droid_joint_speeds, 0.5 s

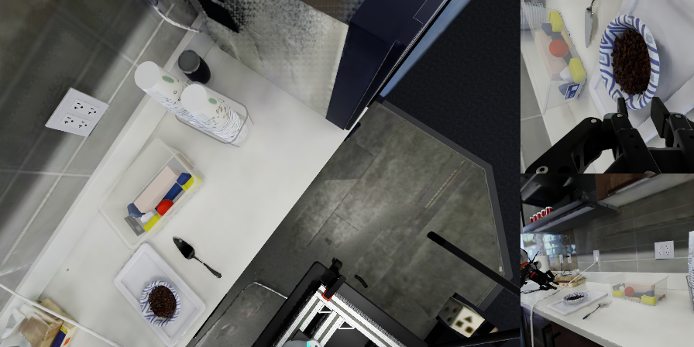R joints 32 17 20 -125 -59 98 56, 434 231 113, 43 -73 -53, -27 46 -85, 30. Camera 316 -489 758, 19 6 -98, -80 -57 -19

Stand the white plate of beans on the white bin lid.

[0.03, 0.00, -0.03, 0.00, 0.00, 0.01, 0.00, 0.67]
